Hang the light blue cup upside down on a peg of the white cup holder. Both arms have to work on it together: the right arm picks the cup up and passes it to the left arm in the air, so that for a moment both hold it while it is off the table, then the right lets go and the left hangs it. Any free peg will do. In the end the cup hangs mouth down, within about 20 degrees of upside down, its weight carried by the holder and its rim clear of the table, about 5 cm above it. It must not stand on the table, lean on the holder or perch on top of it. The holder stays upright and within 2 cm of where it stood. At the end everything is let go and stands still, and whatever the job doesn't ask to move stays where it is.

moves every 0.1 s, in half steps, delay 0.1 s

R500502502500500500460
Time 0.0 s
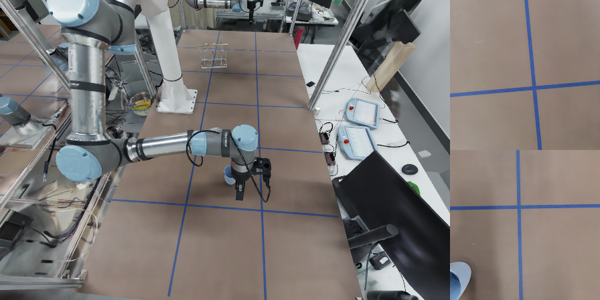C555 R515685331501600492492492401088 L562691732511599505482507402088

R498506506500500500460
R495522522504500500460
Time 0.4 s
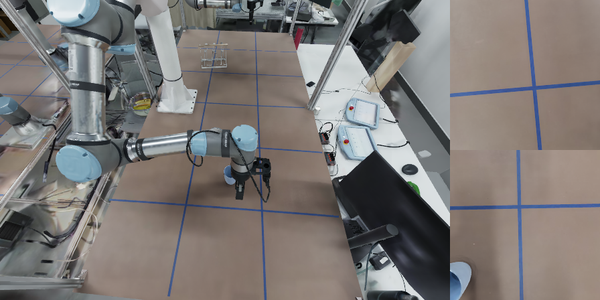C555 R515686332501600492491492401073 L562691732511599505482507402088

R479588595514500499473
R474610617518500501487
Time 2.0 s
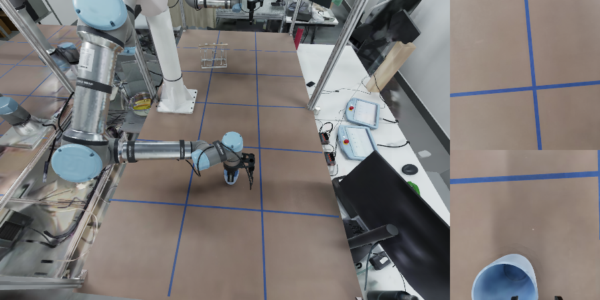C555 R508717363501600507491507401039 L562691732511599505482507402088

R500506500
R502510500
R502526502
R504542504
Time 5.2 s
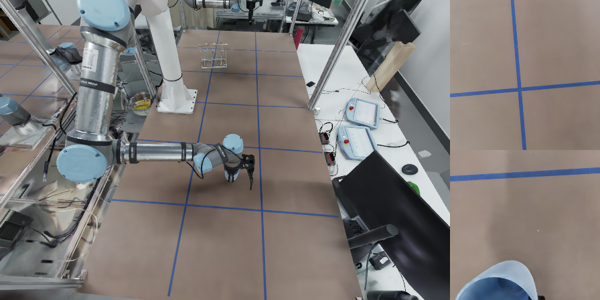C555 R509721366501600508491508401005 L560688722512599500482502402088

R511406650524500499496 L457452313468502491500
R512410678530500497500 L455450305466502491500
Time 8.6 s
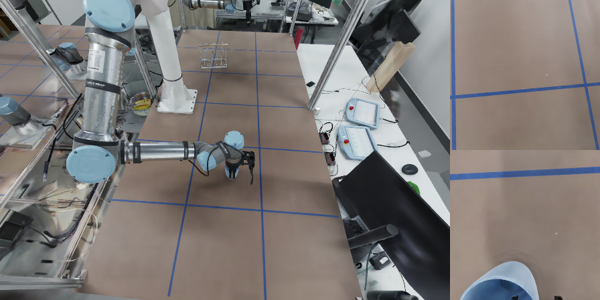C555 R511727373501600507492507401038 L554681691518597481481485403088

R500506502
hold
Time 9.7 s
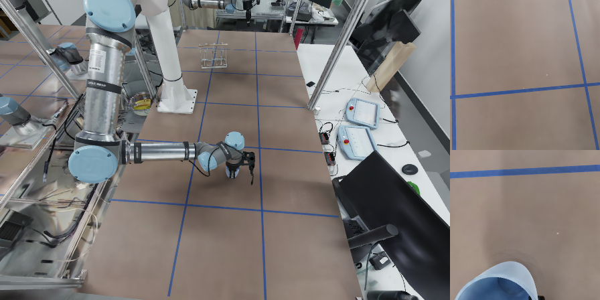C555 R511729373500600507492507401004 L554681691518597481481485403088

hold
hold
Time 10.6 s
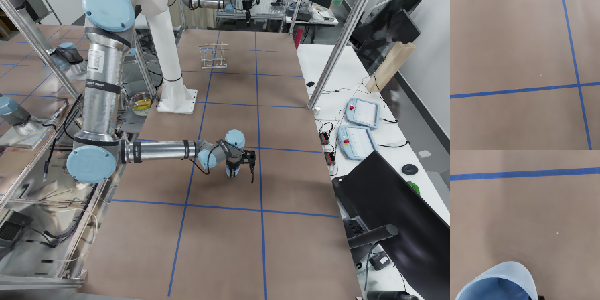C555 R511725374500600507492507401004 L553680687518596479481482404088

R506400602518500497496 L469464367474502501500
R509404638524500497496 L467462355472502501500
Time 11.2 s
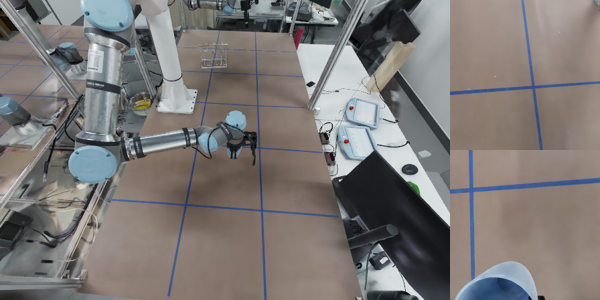C555 R512708395502598520492520402004 L547673663517591463480466408088

R511418706536500497496 L462458343470502501500
R511418706536500497496 L462458345470502501500
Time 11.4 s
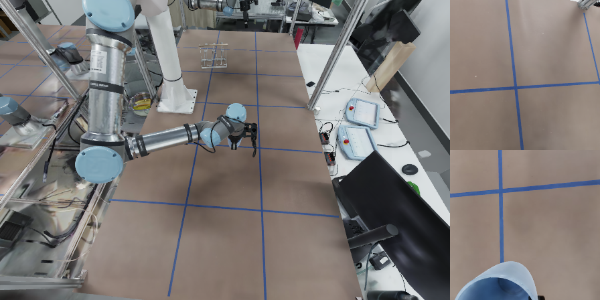C555 R513704407502596527492527404004 L545671653517589457480461410088

R511418706536500497496 L462458345468502501500
R511418708538500497496 L462458345462500505500
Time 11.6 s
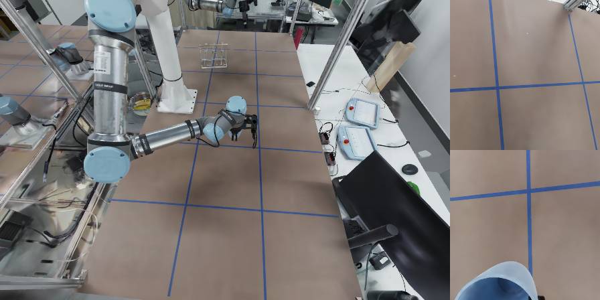C555 R514699420503594534492534406004 L543669644516586452480455413088

R511418708542500497496 L462458345458500509500
R509418708548500496496 L463458347453502518500
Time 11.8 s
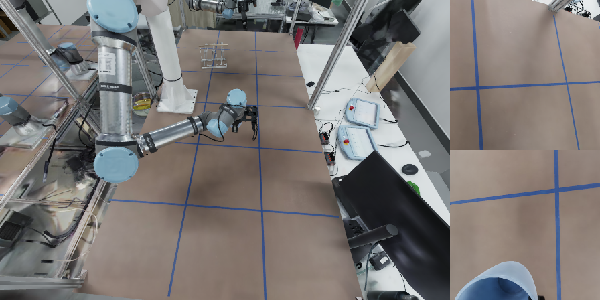C555 R515694432504591541492541409004 L541666635516582446480449417088

R509418708556500496496 L465460349447502522500
R509418706564500496496 L463458349443502528500
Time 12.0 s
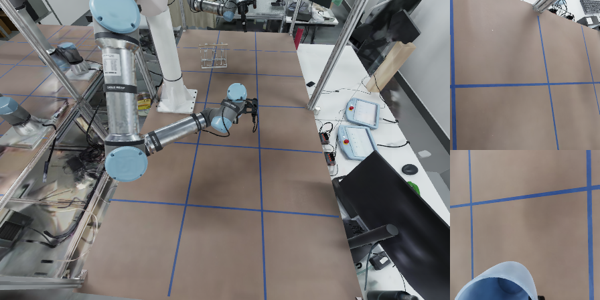C555 R516689445505587550493550414004 L539663625513577438482440422088

R509418706572498495496 L463458351439504530500
R507416706578498495496 L463458351437504532500
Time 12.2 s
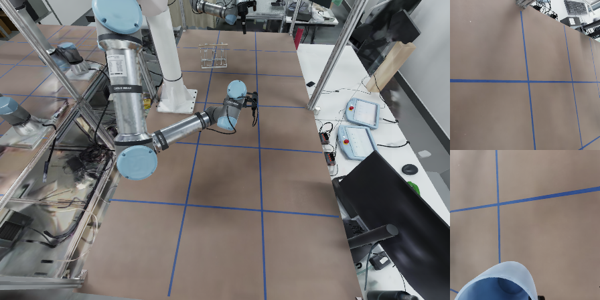C555 R517685457506580560493560421004 L536661616509570429485431430088

R507416704580498495496 L463458353437504532500
R507414704582498495496 L463458353435504532500
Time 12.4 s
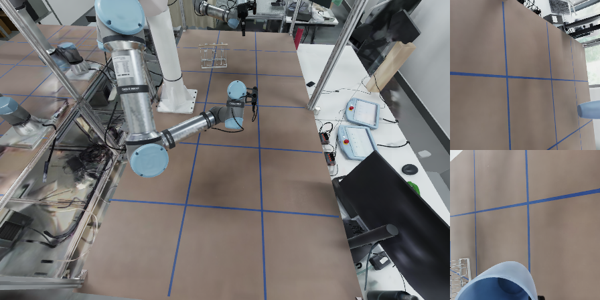C555 R518680470507569572494572431004 L534658607505561421489421439088

R507414704584498495496 L463458353435504532500
R507412704584498495496 L463456353435504532500
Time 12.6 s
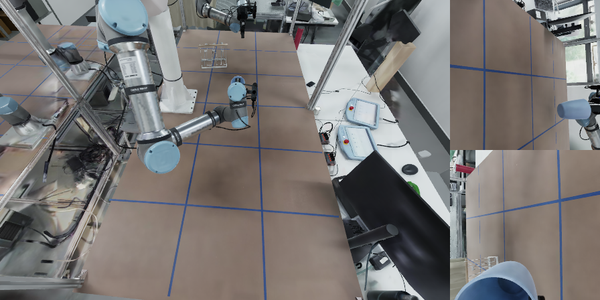C555 R519675482507556582496583444004 L532656598501550413494413450088

R507412704586500495496 L463456353435504532500
R507414696584500495496 L463456357437504532500
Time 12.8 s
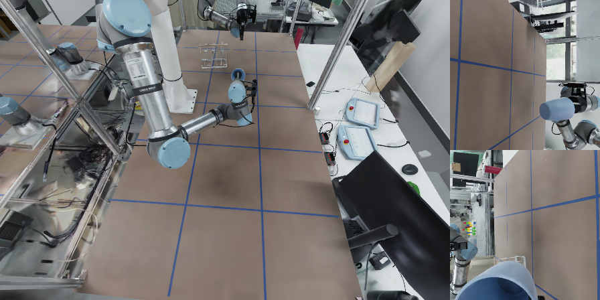C555 R520670495508541591497591459004 L530654589497537407499407463088

R507416690580500495496 L465458361439502532500
R506426664570500495496 L470464381447502528500
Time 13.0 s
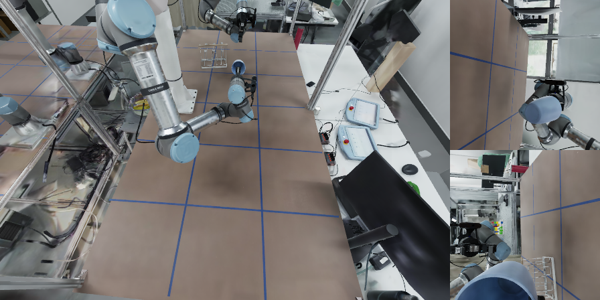C555 R520665507508525597498597475004 L528651580494525403505403475088

R505436638560500496496 L474468399455502524500
R504454598544500496496 L483476427467502517500
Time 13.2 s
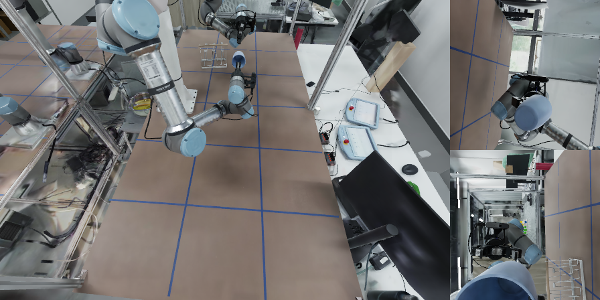C555 R521661518508510599499600490004 L526649573493513401511402487088

R500468566530500499496 L488484450478502511500
R499480538518500499496 L495490470486500506500
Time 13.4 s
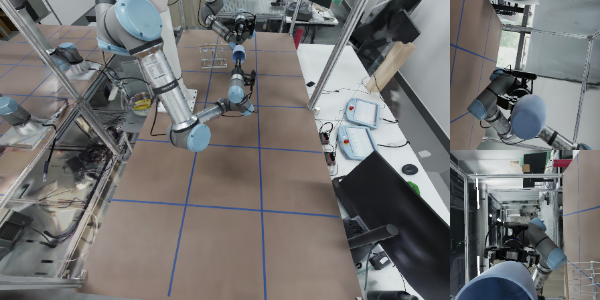C555 R521658524509499600500600501004 L524647568492505400515401494088

R499488520510500500496 L497496482492500504500
R498492510 L500498490
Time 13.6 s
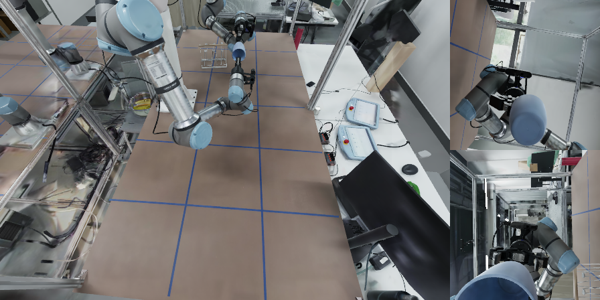C555 R521656527509495600500600505004 L524647566492501400517401497088

R498496504 L500498494
R498496502 L502500498
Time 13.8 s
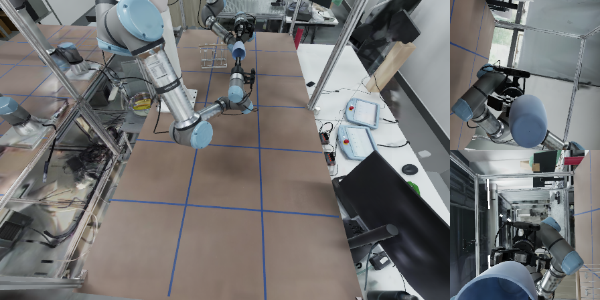C555 R521656528509494599501600506004 L524646565492500400517402498088

hold
hold
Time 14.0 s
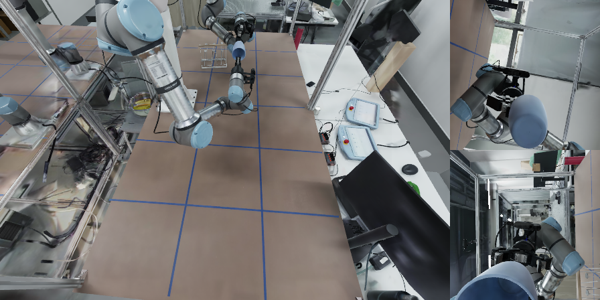C555 R521656528509494599501600506004 L524646565492500400518402499088

hold
L500500494
L500500488
L497500462502498500500
L494502436
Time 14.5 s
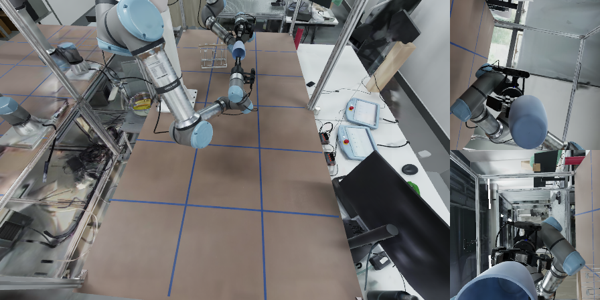C555 R521656528509494599501600506004 L524646564492500400518402499088

L491502414
L486500398
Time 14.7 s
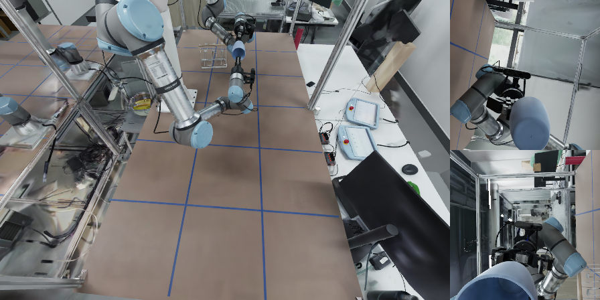C555 R521656528509493599501600507004 L524647561492500400518402498088

L488500398
L488500400
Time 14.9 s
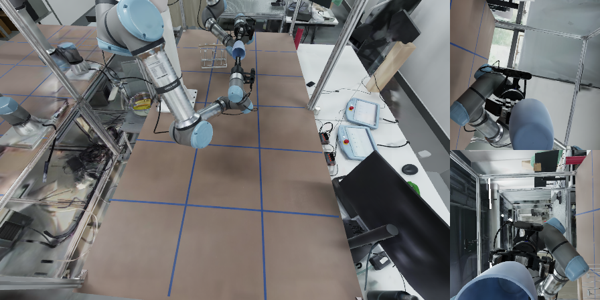C555 R521655528509493599501600507004 L523647556492500400518402498088

L493502412
L493502420
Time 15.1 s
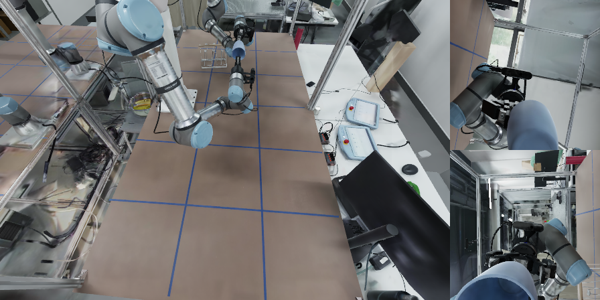C555 R521655528508493599501600507004 L522647549492500400518402498088

L496500440
L496500456
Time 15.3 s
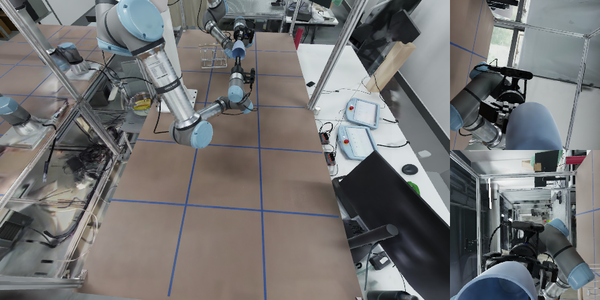C555 R521655528508493599501600507004 L522647545492501400518402498088

L497500472
L499500484
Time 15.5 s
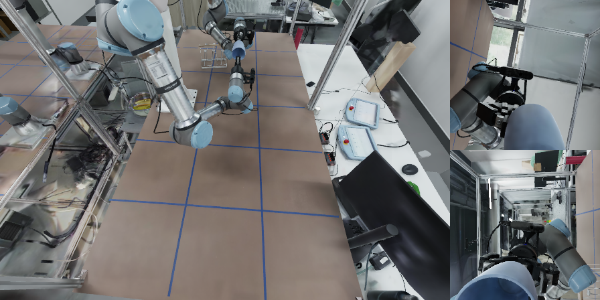C555 R521655528508493599501600507004 L522647542492501400518402498088

L500500490
L500500494
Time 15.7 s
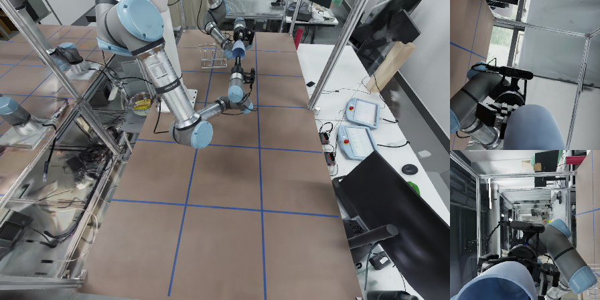C555 R521655528508493599501600507004 L521647541492501400518402498088

hold
L500500498500498498460
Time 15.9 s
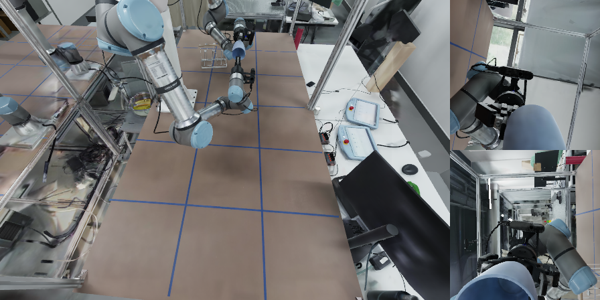C555 R521655528508493599501600507004 L521647540492501400518402498088

L500500498500498498460
L500500498500498498460
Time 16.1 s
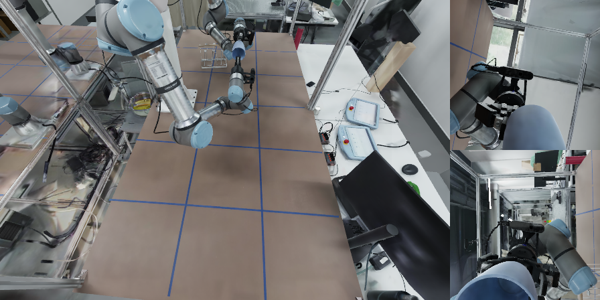C555 R521656528508493599501600507004 L522647540493501400518402498088

hold
L500500498502500500460
